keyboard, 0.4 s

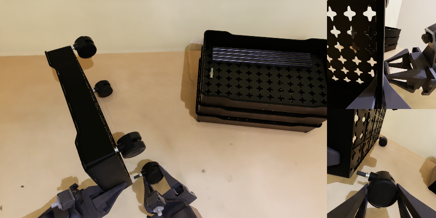R -28 615 124, -48 27 84, 79 -29 54, 43. L -100 584 98, 82 -2 57, 56 -15 -82, 4. Camera 692, -1 90 43, 100 1 0

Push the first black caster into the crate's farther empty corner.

R> a9 f3 s5 x43 L> x4
